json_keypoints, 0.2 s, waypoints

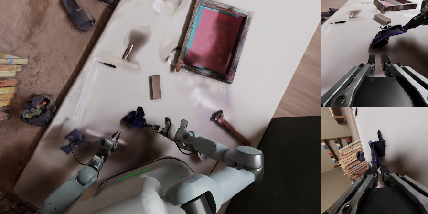R 243 -140 69, 54 71 -45, -38 -26 -89, 9. L 263 22 61, 51 -65 -56, -79 -61 -1, 15. Camera 236 -222 1321, 6 -3 -100, -37 -93 0
{"right": {"points": [178.3, -225.4, 122.9, 248.7, -136.1, 82.0, 237.8, -143.6, 56.7]}, "left": {"points": [202.5, 100.8, 128.6, 249.6, 11.8, 61.2, 277.1, 32.9, 61.4]}}

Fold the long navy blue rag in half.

{"right": {"points": [178.7, -223.6, 122.6, 247.5, -135.3, 78.3, 239.9, -140.6, 60.6]}, "left": {"points": [203.1, 99.5, 129.1, 250.4, 10.5, 61.7, 277.7, 31.5, 61.9]}}
